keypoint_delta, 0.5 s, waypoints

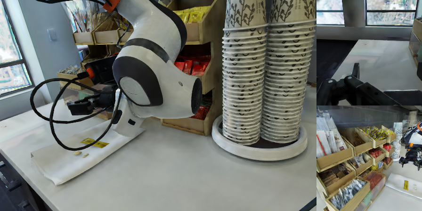R -234 184 545, -85 11 51, 51 1 86, 88. Camera 333, -5 38 92, 99 12 0

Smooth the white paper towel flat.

R489506484524521534484519465
